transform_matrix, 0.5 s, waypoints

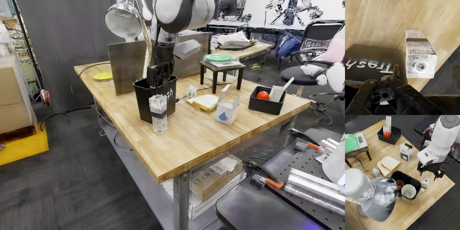R 545 219 183, 13 7 -99, -44 90 0, 76. Camera -19 564 447, 71 -50 -49, -59 -81 -2
matrix: -0.887 -0.442 0.131 0.545 -0.437 0.897 0.066 0.219 -0.146 0.001 -0.989 0.183; gripper: 0.076

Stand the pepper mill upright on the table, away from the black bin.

matrix: -0.881 -0.453 0.137 0.555 -0.447 0.891 0.073 0.222 -0.155 0.003 -0.988 0.121; gripper: 0.075
